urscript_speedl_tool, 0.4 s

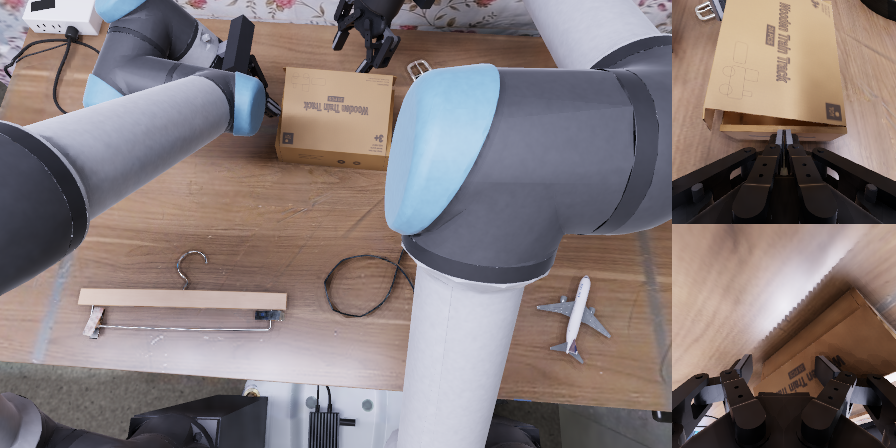R 25 658 539, -40 87 -28, 55 -2 -84, 66. L -120 672 441, 55 84 -4, -8 1 -100, 1. Camera 748, 0 95 31, 100 0 0

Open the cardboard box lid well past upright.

speedl(in_tool([-0.074, 0.025, -0.062, 0.13, 0.07, -0.31]), a=5) # right
rq_move(56) # right
speedl(in_tool([0.001, -0.002, -0.005, 0.01, 0.01, 0.00]), a=5) # left
rq_move(255) # left
